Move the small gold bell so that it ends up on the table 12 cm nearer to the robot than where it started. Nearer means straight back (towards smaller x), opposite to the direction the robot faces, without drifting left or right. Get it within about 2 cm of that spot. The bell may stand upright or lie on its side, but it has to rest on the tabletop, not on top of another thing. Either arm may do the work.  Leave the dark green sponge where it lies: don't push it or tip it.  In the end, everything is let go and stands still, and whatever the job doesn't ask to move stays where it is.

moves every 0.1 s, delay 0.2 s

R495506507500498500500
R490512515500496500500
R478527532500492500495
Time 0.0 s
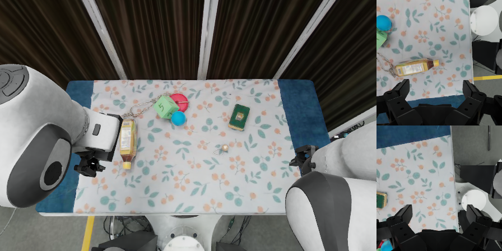C567 R568641270500600499490499400085e555556154 L445637289502600504486504401085e430556169

R467542547499487500495
R459554556498485501493
R456561561497484501500
R457565562496483501493
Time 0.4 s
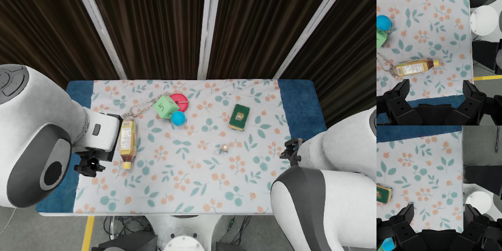C567 R563646278501600502497502400080e556553161 L445637289502600504486504401085e430556169

R459566563496483501500
R461569561497483501494
R463572559497483501500
R467577553497483501494
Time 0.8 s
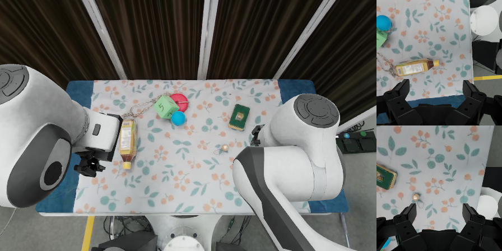C567 R551663294501600502513502401072e557548186 L445637289502600504486504401085e430556169

R470582549498483500500
R478578539498485500494
R483572531498486500500
R490558521499489500500
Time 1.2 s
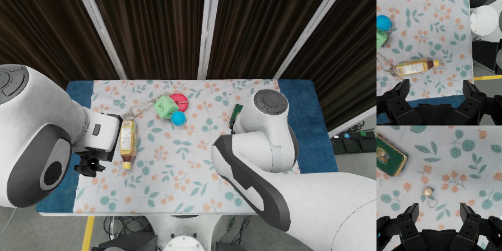C567 R541683307500600502528501404065e556551212 L445637289502600504486504401085e430556169

R494545516499491499500
R496530510500493499500
R497519508500495499500
R498510506500496500500
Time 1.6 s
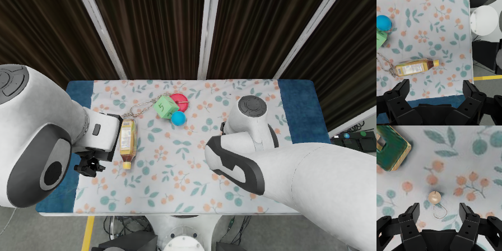C567 R538700312500600500537500407062e555557228 L445637289502600504486504401085e430556169

R498506504500497500500
R498505504
R499505503
R499505502
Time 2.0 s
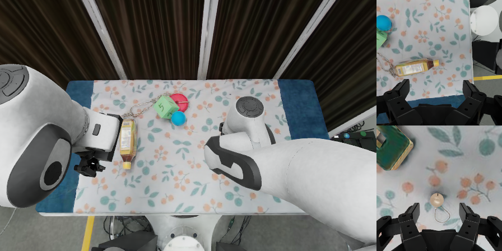C567 R538702313500600500539500408062e554559231 L445637289502600504486504401085e430556169

R499505502
R499506502
R499506502
R499506502
R499506502
R499506502
R499505502
R499504501
R499502501
hold
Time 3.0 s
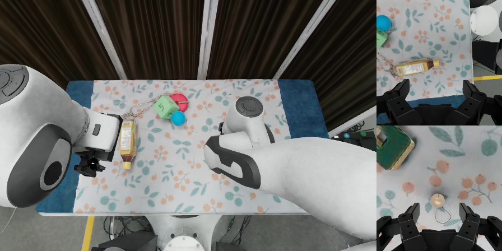C567 R538703313500600500540500409062e554559232 L445637289502600504486504401085e430556169

hold
hold
R500510502
R500521503
R501525502
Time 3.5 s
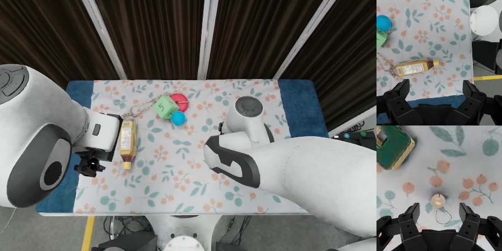C567 R538703314500600500541500409062e554560233 L445637289502600504486504401085e430556169

R501525502
R502518502
R502511503
R503504503500501499460
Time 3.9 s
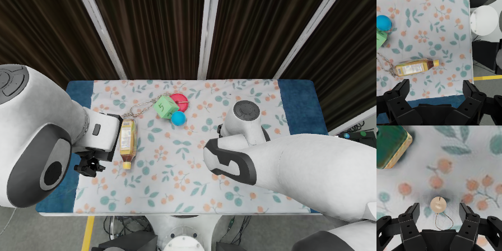C567 R537710314499600500542500409062e554562237 L445637289502600504486504401085e430556169

R503501503501501499460
R503499502501501499460
R502499501500501499460
R502500500500501499460
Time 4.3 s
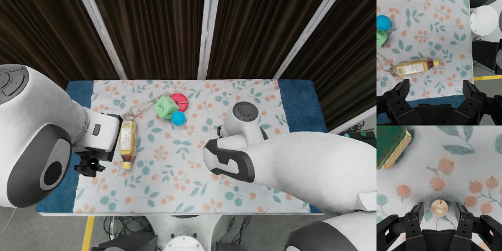C567 R537712314499600500542500409045e554564239 L445637289502600504486504401085e430556169

R502500500500501499470
R502500500500501499476
R502500500500501499476
R502500500500501499476
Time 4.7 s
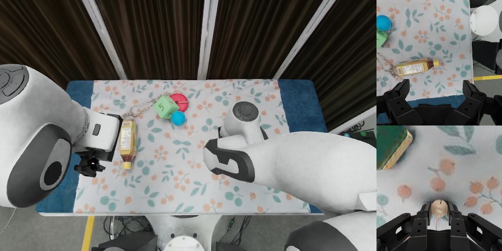C567 R537712315499600500542500409024e554564239 L445637289502600504486504401085e430556169

R502500500
hold
hold
hold
R500492499
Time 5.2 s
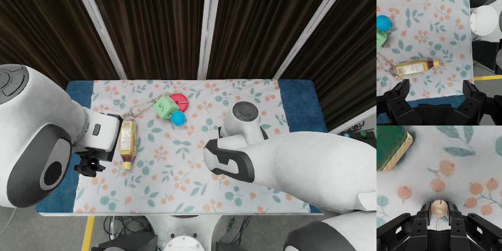C567 R538712315500600500542500409024e554564239 L445637289502600504486504401085e430556169

R500484499
R500475494
R500466488
R500470486
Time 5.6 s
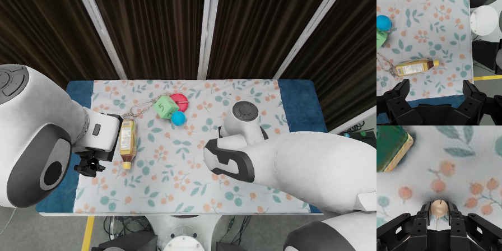C567 R538711315500600501541501409024e554564238 L445637289502600504486504401085e430556169

R499476485
R499485484
R498491485
R498494486
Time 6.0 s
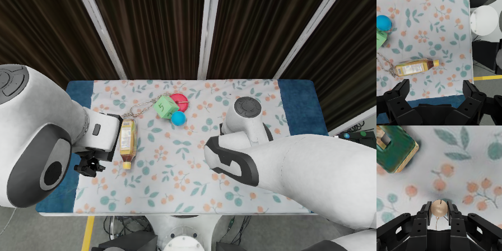C567 R539705316501600502541501409024e554561234 L445637289502600504486504401085e430556169

R497495487
R497494488
R497494489
R497494489
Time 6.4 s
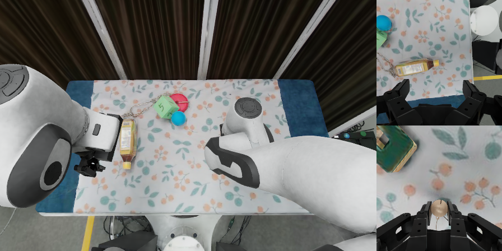C567 R539704315501600502541501409024e554560233 L445637289502600504486504401085e430556169

R497494489
R497494489
R497494489
R498493490
R499494493
R500495496
R501498498
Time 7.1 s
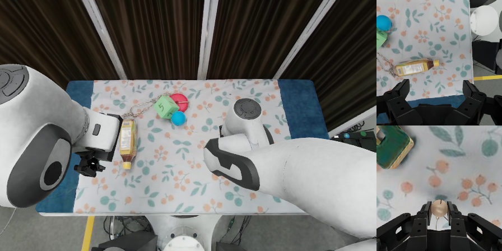C567 R538704313501600501542500409024e554559232 L445637289502600504486504401085e430556169

hold
hold
hold
hold
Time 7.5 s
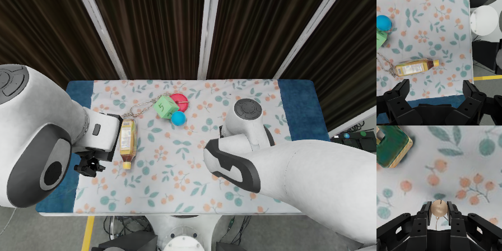C567 R538703312501600501541500409024e554559231 L445637289502600504486504401085e430556169

hold
hold
R500497488
R499495477
R498494463
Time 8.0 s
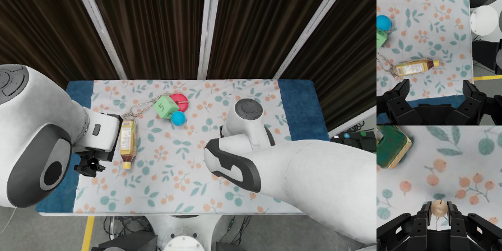C567 R538703312500600500540500409024e554559231 L445637289502600504486504401085e430556169

R497494455
R497494457
R497499456
R497505456503500500490
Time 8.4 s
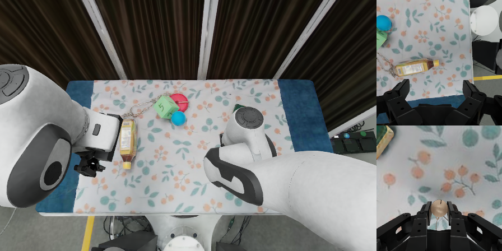C567 R537702302501600498541498409024e554556226 L445637289502600504486504401085e430556169

R497507461503501500490
R497515472503501500490
R496521483503501500490
R496522494503501500490
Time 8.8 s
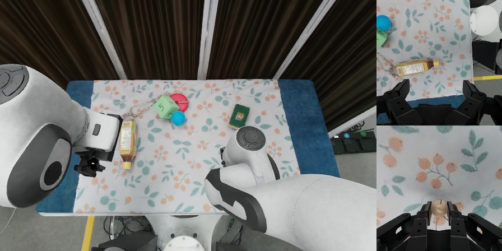C567 R538704289501600497541497409024e554553220 L445637289502600504486504401085e430556169

R496522500
R496519504
R497516506
R498512507502499500527
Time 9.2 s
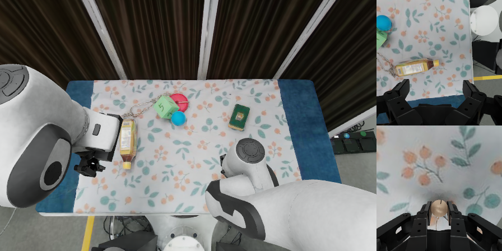C567 R537708284500600498540498409024e554554221 L445637289502600504486504401085e430556169

R498509508503499500527
R498507508503499500527
R498506508503499500518
R499506507502499499509
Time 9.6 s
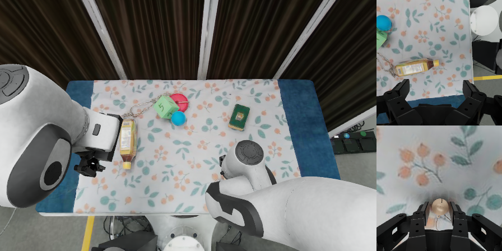C567 R537710284500600498540498408037e554555223 L445637289502600504486504401085e430556169

R499506507
R499506507
R498506507
R498506507
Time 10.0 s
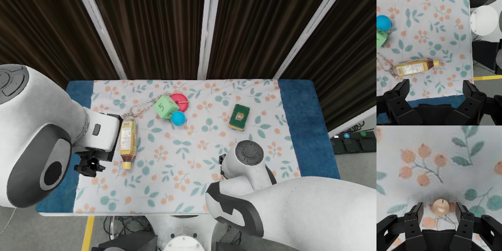C567 R537710284500600499541499409051e554555224 L445637289502600504486504401085e430556169

R498506507
R498506507
R498506507
R497496506502500500509
R498485506501500500509
R499465505501500500522
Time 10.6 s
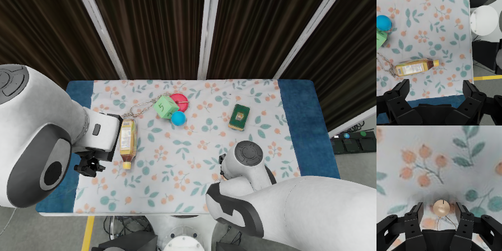C567 R537711285501600499541499409052e553555223 L445637289502600504486504401085e430556169

R499447503500500500517
R499438499500500500521
R499435497500499501512
R501447494500499501505
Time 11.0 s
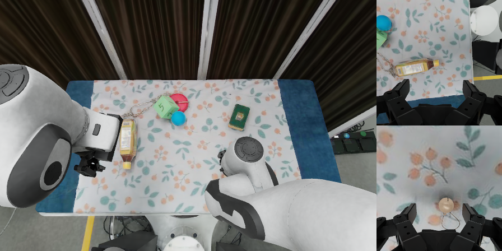C567 R537705287501600500540500408076e554553219 L445637289502600504486504401085e430556169

R501460492
R501476490
R500488489
R500494489
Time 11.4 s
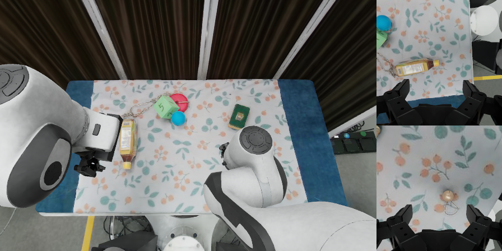C567 R537690289501600502539501408084e554549205 L445637289502600504486504401085e430556169

R499497489498498501500
R499497490
R499496490
R499496491
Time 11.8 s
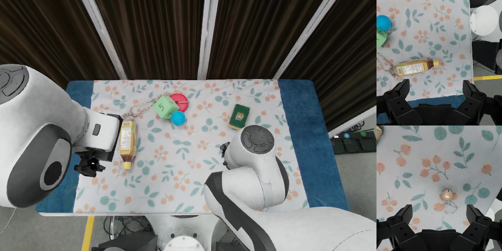C567 R537689288501600502539501408084e555548203 L445637289502600504486504401085e430556169

R499496491
R499496491
R499496491
R499496491
R500496492
R501496495
R503497497
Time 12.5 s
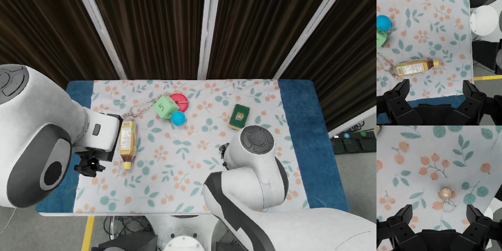C567 R536689287501600501540500409084e554548203 L445637289502600504486504401085e430556169

R503498499
hold
hold
hold
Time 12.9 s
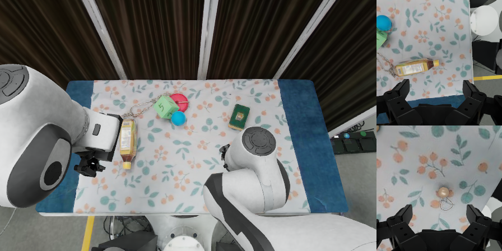C567 R536688286500600501541500409084e554548201 L445637289502600504486504401085e430556169

hold
hold
hold
hold
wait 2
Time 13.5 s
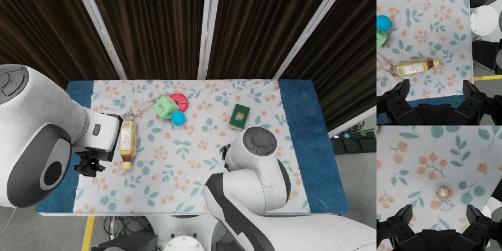C567 R537688286500600501541500409084e555548200 L445637289502600504486504401085e430556169

hold
hold
hold
hold
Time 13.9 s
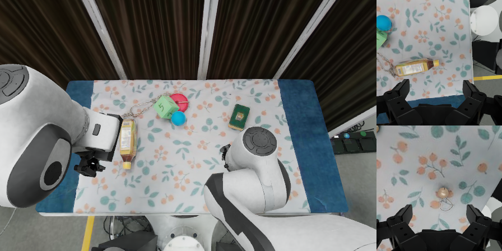C567 R537688286500600501541500409084e555548200 L445637289502600504486504401085e430556169

hold
hold
hold
hold
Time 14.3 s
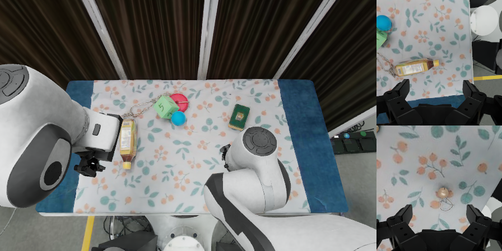C567 R537688286500600501541500409084e555548200 L445637289502600504486504401085e430556169

done
